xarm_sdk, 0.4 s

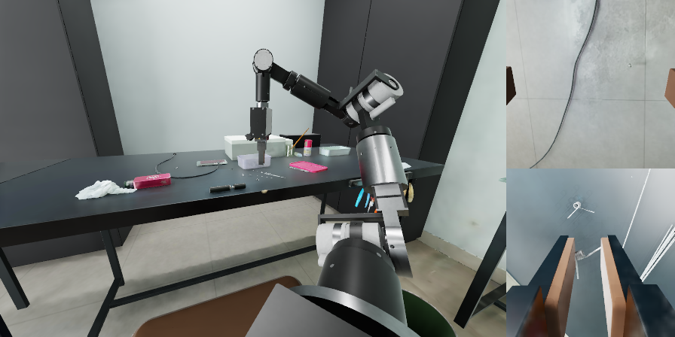R 383 -513 69, 0 0 -100, 36 -93 0, 12. L 492 470 -85, 28 4 -96, -64 -74 -21, 74. Base. Head -56 17. Camera 96 -35 208, 53 -79 -29, -83 -56 0
right.set_servo_cartesian([383.2, -512.7, 69.4, -179.8, 0.1, 21.3])
right.set_gripper_position(140)
left.set_servo_cartesian([492.4, 470.4, -85.4, -167.4, -10.6, -43.2])
left.set_gripper_position(850)
base.move(0.0, 0.0, 0.0)
head.move(-56.1, 17.2)

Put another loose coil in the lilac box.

right.set_servo_cartesian([480.6, -586.7, 68.4, -182.8, -9.7, 20.0])
right.set_gripper_position(0)
left.set_servo_cartesian([492.4, 470.4, -85.5, -167.4, -10.6, -43.2])
head.move(-56.0, 17.2)
